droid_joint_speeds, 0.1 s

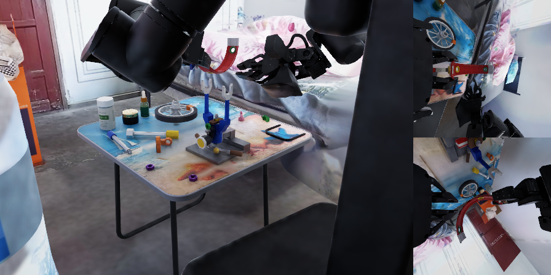R joints -1 -57 59 -126 1 28 -36, 396 -143 201, 93 29 -22, 35 -54 77, 17. L joints -22 32 -38 -105 23 37 -48, 435 -15 239, 10 -88 -46, -98 -17 11, 41. Camera -349 657 461, 69 -61 -40, -66 -75 0

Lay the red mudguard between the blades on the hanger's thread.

[0.00, 0.00, 0.00, 0.00, 0.00, 0.00, 0.00, 0.83, 0.24, 0.16, 0.12, -0.13, 0.05, -0.28, -0.02, 1.00]
